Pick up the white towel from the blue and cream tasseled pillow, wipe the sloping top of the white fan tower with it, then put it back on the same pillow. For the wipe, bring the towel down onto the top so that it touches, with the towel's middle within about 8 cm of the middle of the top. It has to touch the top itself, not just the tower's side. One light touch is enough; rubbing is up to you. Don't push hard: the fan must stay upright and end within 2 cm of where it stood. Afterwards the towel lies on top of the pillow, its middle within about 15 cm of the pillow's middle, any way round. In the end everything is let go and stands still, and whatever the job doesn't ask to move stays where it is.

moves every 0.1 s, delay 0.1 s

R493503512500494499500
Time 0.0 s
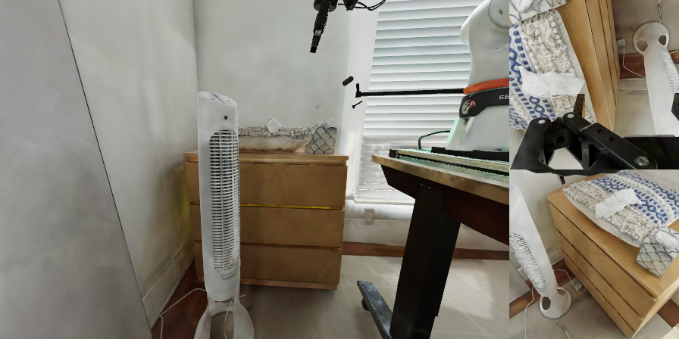C512 R554430419485596524476520405088e672349354

R486506525499489498500
R479508537499483496500
R472509544498479495500
R472507536498482496500
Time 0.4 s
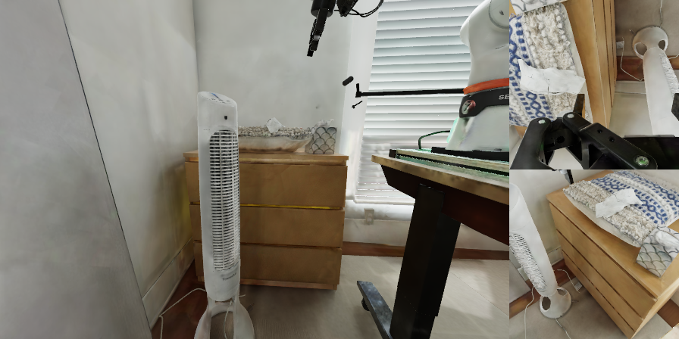C512 R553432426485596522489520403088e668348358

R469507536498480496500
R467507537498477496500
R467507539498474496500
R467507542498472495500
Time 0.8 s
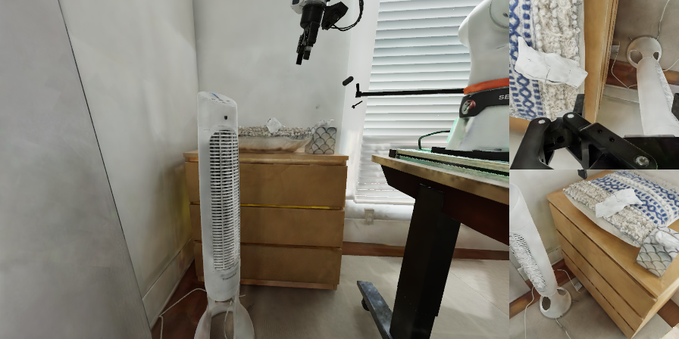C512 R546436438485598516514518403088e655346365

R467508543498472495500
R467509542498472494500
R469510540498472493500
R469511539498472493500
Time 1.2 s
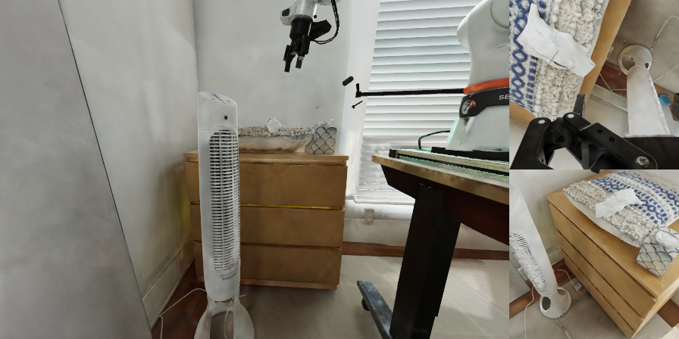C512 R540439448486598511538516409088e643347371

R469512539498471493500
R470513540497471493500
R471515541497471493500
R471516543498472493500
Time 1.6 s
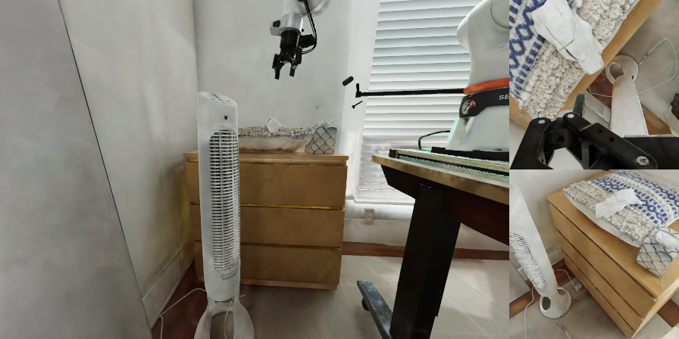C512 R534443458490599506563511423088e628351376

R472520543498472493500
R472524542497473494500
R477518531497480496500
R479520527497482497500
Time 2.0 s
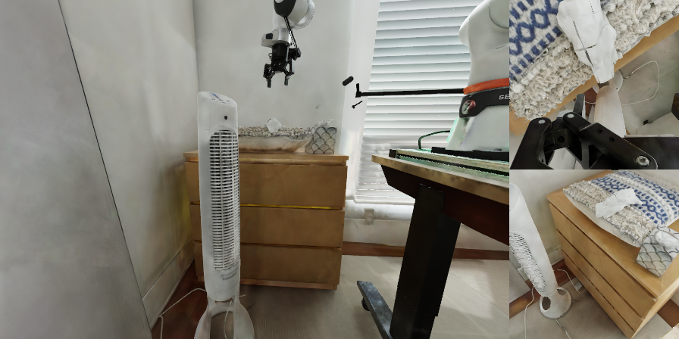C512 R528450469496600503581505442088e614358383

R481519522498484497500
R482518518497485498500
R484517516497487498500
R487515512497490499500
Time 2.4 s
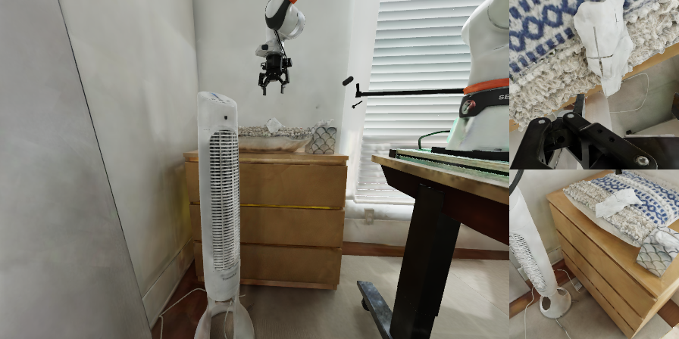C512 R525457474500600502589501454088e607365388

R490512509498492500500
R491509505498494501500
R492506503498496501500
R493505503498496502500
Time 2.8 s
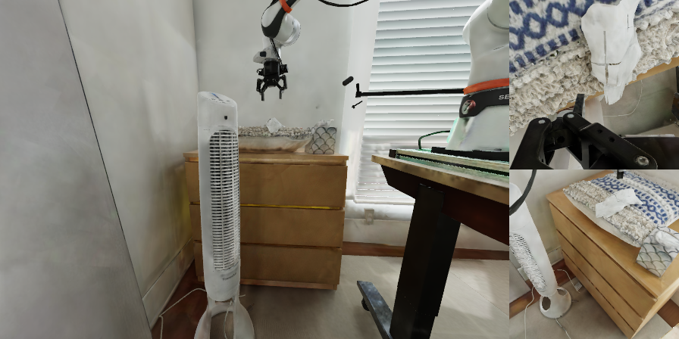C512 R524462476502600502592499460088e604368390

R493505504498497502500
R493506504498497502500
R493505504498497502500
R492502503498498502500
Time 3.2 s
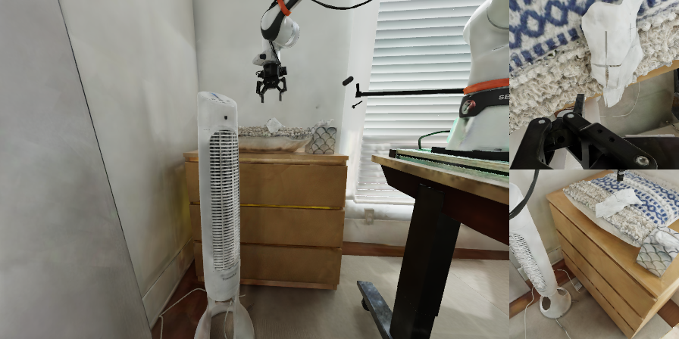C512 R524464476503600501592498462088e603369391

R492500503499498503500
R492498503499499503500
R493497502499499503500
R493497503499499503500
R493497503499499503500
R493497503499499503500
R493497503499499503500
R493497503499499503500
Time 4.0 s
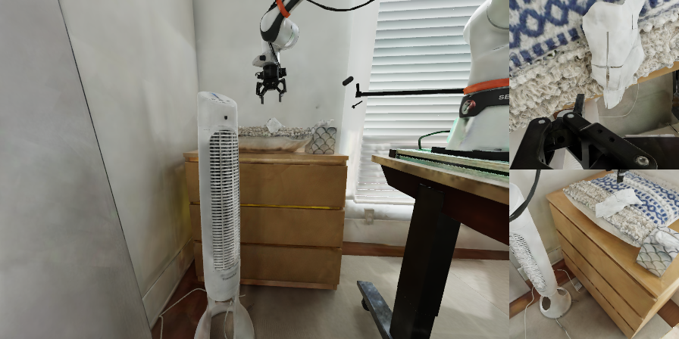C512 R524465476502600501593498463088e602370391

R494498503
R496499502
R497500501
hold
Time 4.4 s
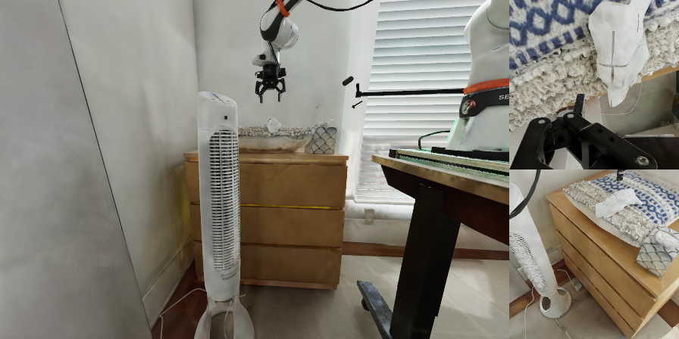C512 R523464477500600500593500463088e602370392

hold
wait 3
R503513499
R505527498
R506541497
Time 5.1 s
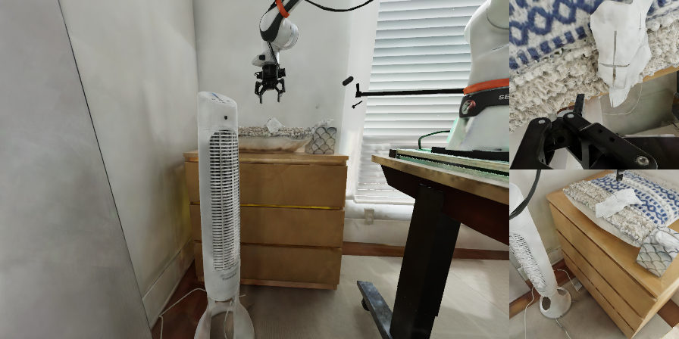C512 R522466477500600500593500463088e602371393

R508549496
R508541496
R507540496
R506540497
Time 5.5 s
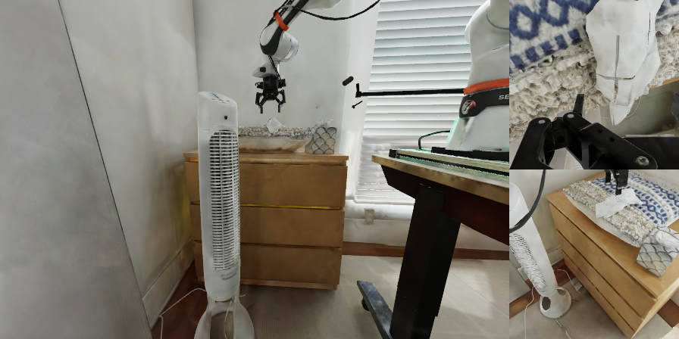C512 R524480477501600500593499463088e600374394

R505530497
R504529497
R503528497
R502519497500499501460
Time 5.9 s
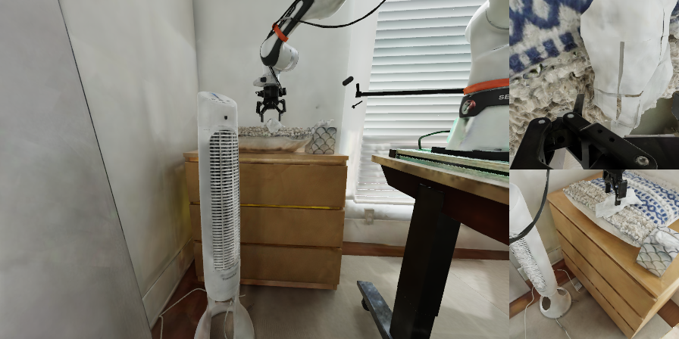C512 R524490477501600500593499463087e598377396

R503512497500499500460
R503504497500500500460
R502500497500500501460
R502500498500500501460
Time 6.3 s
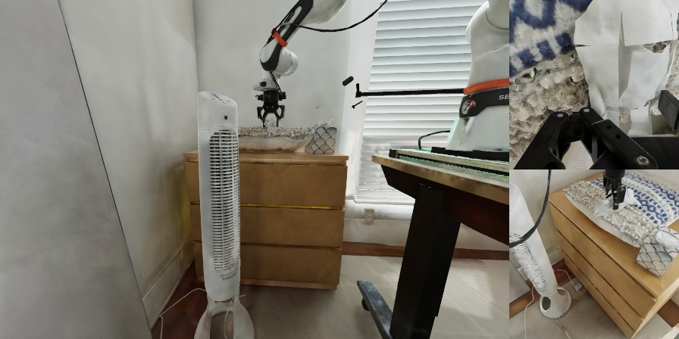C512 R524492477501600500593499463057e597378396

R503502497500500500460
R504505497500500500460
R505507496500500500460
R505507496500500500460
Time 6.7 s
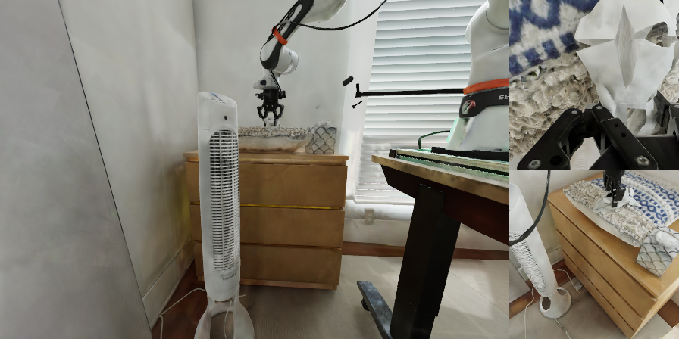C512 R524491477500600500593500463047e597378396

R505507496500500500460
R505507496
R505507496
R505507496
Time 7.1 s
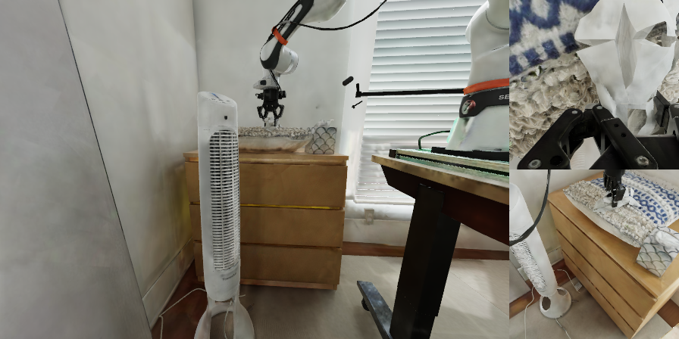C512 R524491477500600500593500463047e597378396

R505507496
R504497496
R504487496
R503473494
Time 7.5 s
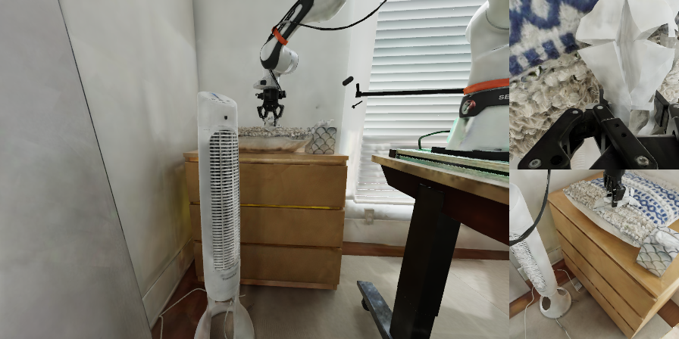C512 R523490477500600500593500463045e598377396

R503461491499500499460
R502453486499500498462
R501448482499500498465
R503460484500500497466
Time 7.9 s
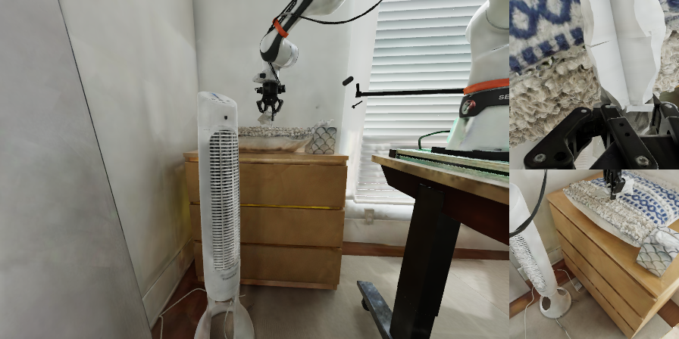C512 R521480476497600499593502464034e600374395

R506475487501501497466
R509488490501501496490
R511496492501501495490
R512498493501501495490
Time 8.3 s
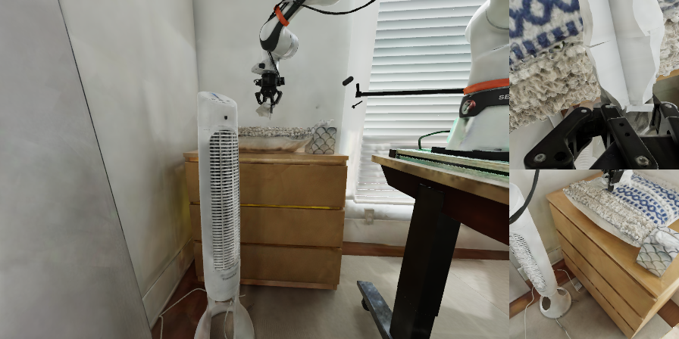C512 R520474475496600499593503465034e601372393

R511498493501501496490
R511497494501501496490
R511497494501501496490
R511497494501501496490
R511497494501501496490
R511497494501501496490
R509497493501501496490
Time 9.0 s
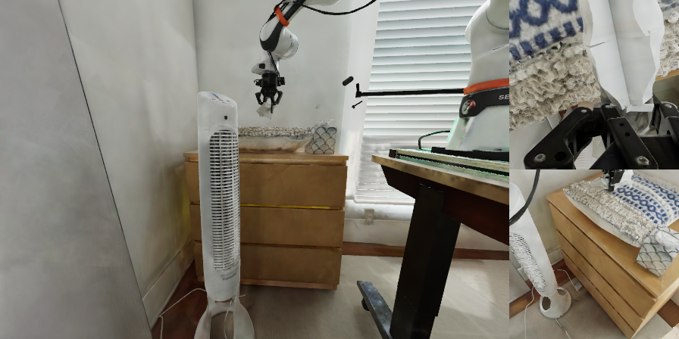C512 R521474475498600499593501464034e601372393

R507497493
R504496494
R504497496
R504497498
